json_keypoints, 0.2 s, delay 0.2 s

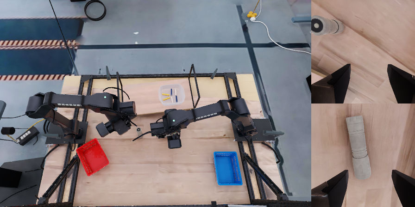R -8 -62 90, 23 -1 -97, 97 8 23, 50. L -6 195 142, -9 -7 -99, -55 83 -1, 43. Camera -305 19 1005, 44 0 -90, -2 -100 -1
{"right": {"points": [-34.8, -60.9, 206.9, -41.5, -65.0, 82.2, 26.4, -59.5, 97.9]}, "left": {"points": [5.1, 203.4, 261.3, -23.1, 221.7, 141.8, 11.7, 169.2, 142.2]}}

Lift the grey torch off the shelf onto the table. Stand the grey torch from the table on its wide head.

{"right": {"points": [-18.1, -33.8, 202.2, -43.8, -58.2, 82.3, 24.9, -44.2, 85.2]}, "left": {"points": [4.7, 202.7, 263.1, -24.0, 221.1, 143.7, 11.0, 167.7, 144.1]}}
